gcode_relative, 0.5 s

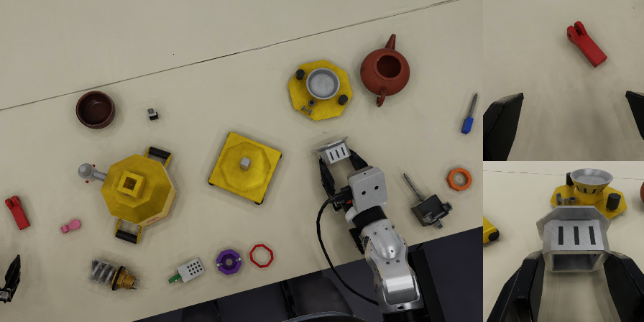R 279 -157 24, 95 15 -28, 16 -99 0, 44. L 245 405 46, 75 -20 -63, -33 -94 -11, 80. Camera 139 34 833, 21 -5 -98, -22 -97 0

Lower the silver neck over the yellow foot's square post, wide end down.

T1 G91 G1 X0.7 Y9.3 Z30.2 A-7.2 B2.3 C5.2 S0.0
